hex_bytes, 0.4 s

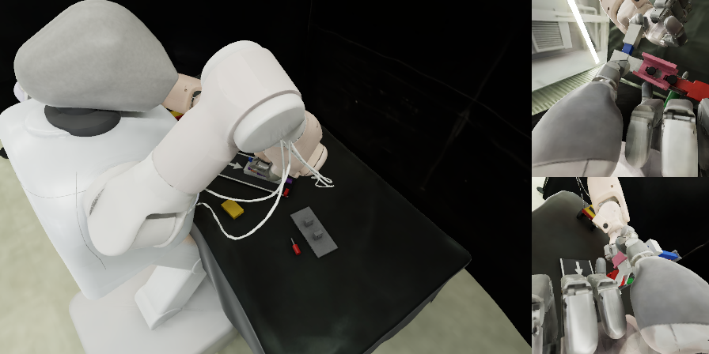R -42 694 658, -76 10 64, -4 -99 11, 31, tips -46 -77 199, -43 -115 198, -22 -78 97, -3 -80 91, 16 -85 80. L -29 710 746, 27 -41 -87, 81 58 -2, 34, tips -45 76 196, -43 118 197, -25 78 97, -3 80 93, 15 86 83. Camera 950, -1 79 61, 100 1 0

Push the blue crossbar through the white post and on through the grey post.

8408027EA800800800A5C800800800800800800800800800800800800800800800800800800800800800A34800800800800800800800800800800800800800800800
